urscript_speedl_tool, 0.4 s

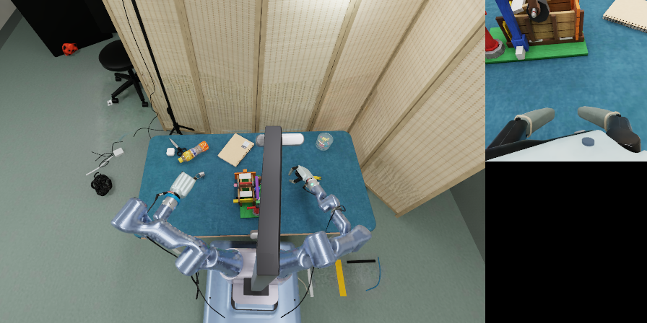R 256 1313 638, -75 66 0, 3 3 100, 26, tips -6 72 133, -4 122 140, -12 86 85, -30 86 81, -49 91 78. L -277 1135 505, -5 94 33, 50 -26 83, 63, tips -8 54 136, -7 137 144, 5 86 85, 23 87 81, 41 93 78. Camera 1403, -1 87 49, 100 1 0

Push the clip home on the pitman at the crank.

speedl(in_tool([-0.102, 0.032, -0.067, -0.05, -0.44, 0.00]), a=5) # right
rq_move(173) # right
set_thumb([0.000, 0.000, 0.000]) # right
set_index([0.000, 0.000, 0.000]) # right
set_middle([0.000, 0.000, 0.000]) # right
set_ring([0.000, 0.000, 0.000]) # right
set_little([0.000, 0.000, 0.000]) # right
speedl(in_tool([0.003, -0.001, 0.000, 0.01, 0.01, 0.00]), a=5) # left
rq_move(76) # left
set_thumb([0.000, 0.000, 0.000]) # left
set_index([0.000, 0.000, 0.000]) # left
set_middle([0.000, 0.000, 0.000]) # left
set_ring([0.000, 0.000, 0.000]) # left
set_little([0.000, 0.000, 0.000]) # left
